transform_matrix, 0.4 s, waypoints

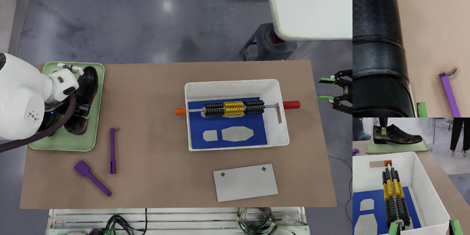R 538 -458 224, 18 97 -19, 98 -17 8, 50. L 492 320 122, -6 -14 -99, -15 -98 15, 5. Camera 305 3 847, 23 -1 -97, -2 -100 0
right matrix: -0.048 0.983 0.180 0.538 0.199 -0.167 0.966 -0.458 0.979 0.082 -0.187 0.224; gripper: 0.050
left matrix: 0.987 -0.151 -0.061 0.492 -0.158 -0.977 -0.140 0.320 -0.039 0.147 -0.988 0.122; gripper: 0.005

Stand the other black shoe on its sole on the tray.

right matrix: -0.048 0.983 0.179 0.538 0.198 -0.166 0.966 -0.458 0.979 0.081 -0.187 0.224
left matrix: 0.995 -0.088 -0.049 0.495 -0.094 -0.985 -0.143 0.340 -0.036 0.147 -0.989 0.096; gripper: 0.000
